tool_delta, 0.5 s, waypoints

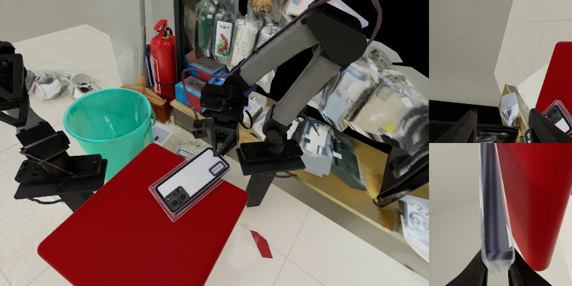R 46 431 355, -29 24 -93, 24 95 17, 16. L -265 222 247, 71 15 -68, -30 95 -10, 41. Camera 861, 7 74 67, 100 -9 0

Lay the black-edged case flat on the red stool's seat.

R511489500501501495484 L500500500500500500499
